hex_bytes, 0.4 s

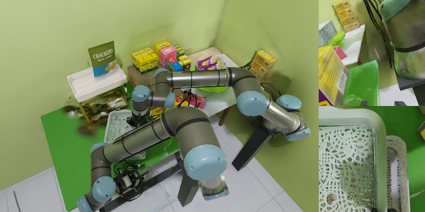R -119 994 595, -12 99 0, 99 12 0, 13. L -74 971 351, 67 43 61, 47 39 -79, 32. Camera 1144, 0 80 60, 100 0 0

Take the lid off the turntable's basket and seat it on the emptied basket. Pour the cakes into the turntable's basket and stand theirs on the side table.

8098047F07F8801812FFF800800800800800800A14
